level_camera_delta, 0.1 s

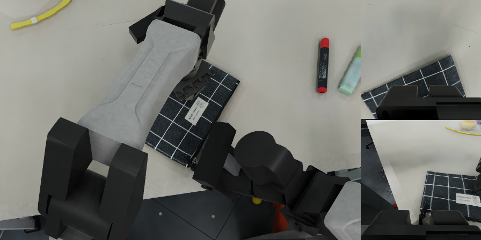R 42 662 124, -74 60 30, 37 -1 93, 6. L 21 655 275, -8 98 18, 82 -4 57, 0. Camera 687, 0 95 33, 100 0 0

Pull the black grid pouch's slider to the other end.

R497495491499502502494 L497511499498500503500
